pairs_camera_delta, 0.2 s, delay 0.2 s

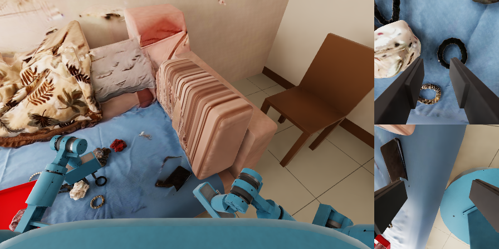R 67 315 714, -19 39 90, 64 74 -19, 72. L -461 264 855, -1 67 75, 78 -46 42, 30. Base. Camera 859, 1 -68 -74

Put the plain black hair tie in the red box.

R: position x=+0 y=+0 z=+0 rotation rx=+0.0 ry=+0.0 rz=+0.1 | L: position x=+8 y=+17 z=+21 rotation rx=-0.3 ry=-8.3 rz=-8.8 grip=-1 | base forward=+0 left=+0 turn_left=+0.0
